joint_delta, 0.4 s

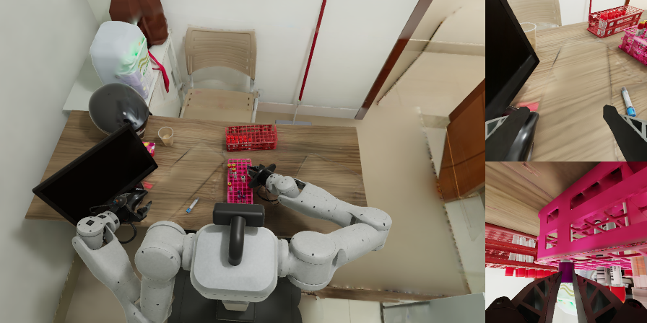R joints -40 -35 3 -110 -119 -12 15, 453 -22 86, 62 59 -51, -71 70 -4, 14. L joints 124 -81 -152 -121 1 28 -82, 254 400 147, 75 -32 -58, -38 -92 0, 82. Camera -170 -21 1263, 49 2 -87, 7 -100 1

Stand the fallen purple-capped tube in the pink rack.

R500501500497500499502516 L510485515483513499506460
